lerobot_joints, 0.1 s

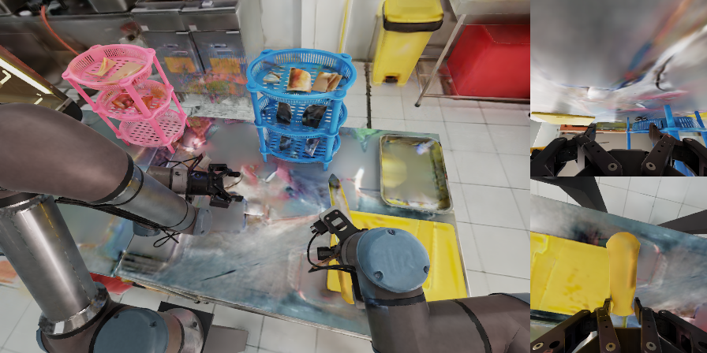R joints 107 -119 146 -134 -91 6, 269 -89 135, 30 7 -95, -20 98 1, 42. L joints 91 -60 140 -202 -146 53, 445 227 74, 32 -82 -47, 93 36 0, 88. Camera 75 -4 752, 51 20 -83, 21 -97 -11
{"right_j1.pos": 107.0, "right_j2.pos": -118.5, "right_j3.pos": 145.6, "right_j4.pos": -134.2, "right_j5.pos": -90.9, "right_j6.pos": 5.8, "right_grip.pos": 48, "left_j1.pos": 91.2, "left_j2.pos": -60.3, "left_j3.pos": 140.2, "left_j4.pos": -202.2, "left_j5.pos": -145.5, "left_j6.pos": 53.3, "left_grip.pos": 100}

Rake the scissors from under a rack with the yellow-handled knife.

{"right_j1.pos": 119.4, "right_j2.pos": -100.6, "right_j3.pos": 137.6, "right_j4.pos": -141.3, "right_j5.pos": -97.5, "right_j6.pos": 27.3, "right_grip.pos": 2, "left_j1.pos": 91.2, "left_j2.pos": -60.3, "left_j3.pos": 140.2, "left_j4.pos": -202.2, "left_j5.pos": -145.5, "left_j6.pos": 53.3, "left_grip.pos": 100}
